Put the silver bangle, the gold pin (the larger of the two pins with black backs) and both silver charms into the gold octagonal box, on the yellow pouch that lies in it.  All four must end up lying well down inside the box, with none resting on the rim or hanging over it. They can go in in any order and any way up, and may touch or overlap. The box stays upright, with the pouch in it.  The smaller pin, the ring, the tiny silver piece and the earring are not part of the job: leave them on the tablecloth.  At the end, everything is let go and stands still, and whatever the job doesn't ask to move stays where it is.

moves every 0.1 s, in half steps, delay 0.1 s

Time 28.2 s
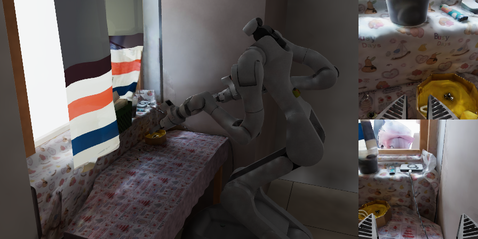C520 R535664759414536537540500592119e675612678 L467697724436561547559499581028e570660623

L499516444494478490500e516496517
L494520442492476490500e513494523
L498516458493482492500
L499524477496490495500
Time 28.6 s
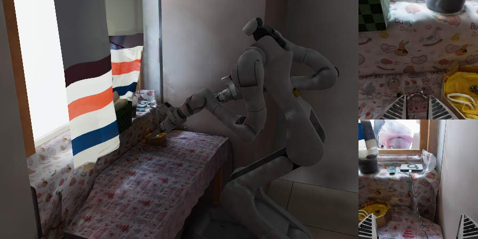C520 R535664759414536537540500592119e675612678 L466699714434566535547499588028e574659626

L496532484497496497500
L492528490e489504483
L493520494500498500500e486506480
L490514491
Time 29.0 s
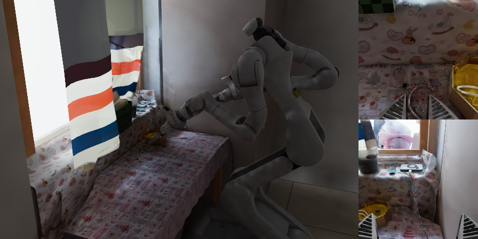C520 R535664759414536537540500592119e675612678 L466705710434569531542500591028e574659626

L491512495
L495510498
L496508500
L496508500500498500500e482504488
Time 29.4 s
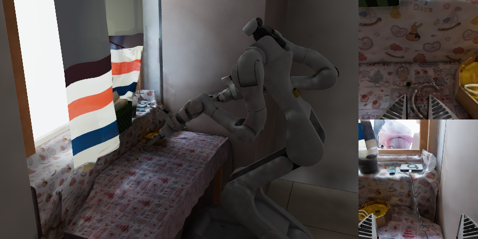C520 R535664759414536537540500592119e675612678 L464708709434569530541500591028e573659624

L497508499e480504487
L491506495
L496502500
hold
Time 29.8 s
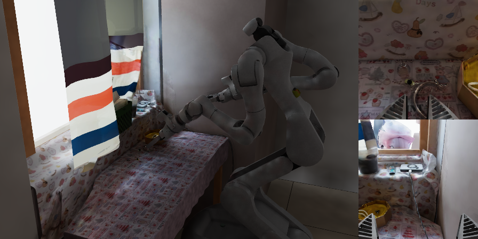C520 R535664759414536537540500592119e675612678 L464710709434569529540500591028e571660622

hold
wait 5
L496502501499500498490
L493504503499500498490
L494506502499502498495
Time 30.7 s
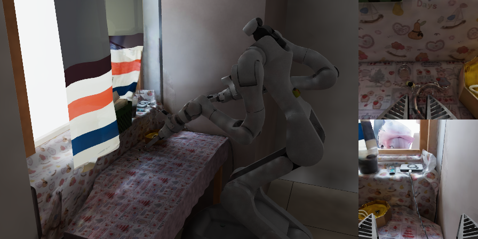C520 R535664759414536537540500592119e675612678 L463709709433569529540500592021e570660622

L494508502
L496510500e477502492
L496510501e475502491
L490506496497500499500
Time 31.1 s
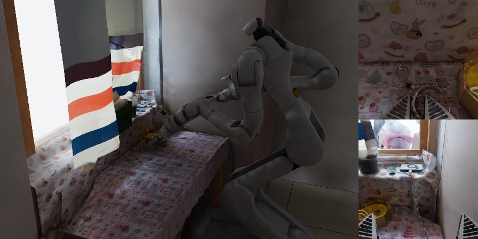C520 R535664759414536537540500592119e675612678 L462711709435569530541499591018e568660621

L489504500
L491508499
L496508501
L496508501e480500493
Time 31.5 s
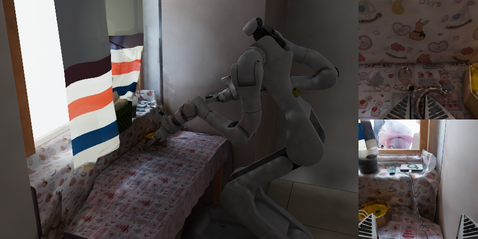C520 R535664759414536537540500592119e675612678 L459712709435570529541500591018e565660621

L496510501e478500489
L492510497
L497506499
L501506502
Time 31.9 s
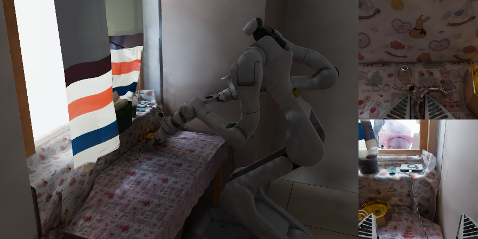C520 R535664759414536537540500592119e675612678 L459713709435570530541500591018e563660619

L501508502
L501506502e484500493
L503504501e484500491
L499504496
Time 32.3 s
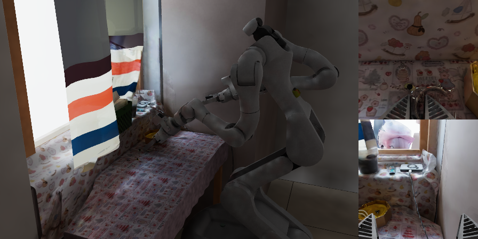C520 R535664759414536537540500592119e675612678 L459714710435570530541499591018e562660618

L499506498
L500504500
L501504502
L503504501
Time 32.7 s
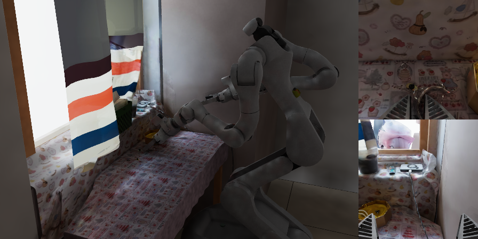C520 R535664759414536537540500592119e675612678 L458715709435570530541500591018e561660617

L503506501e487500494
L500500500
hold
hold
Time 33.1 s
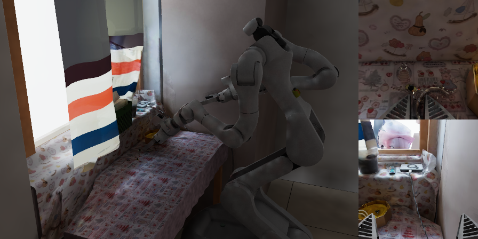C520 R535664759414536537540500592119e675612678 L458715710435570530541499591018e560660616

L504502499
L504504499500500500493
L502504499500500500493
L503502501500500500485
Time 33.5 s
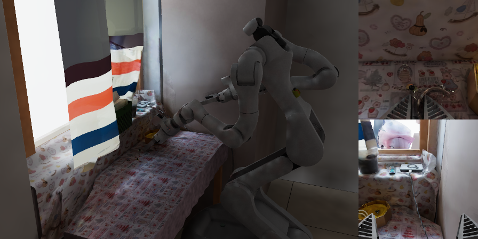C520 R535664759414536537540500592119e675612678 L458715709435570530541500591013e559660616

L501502502500500500489
hold
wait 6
L502484499
L502466499497500499496
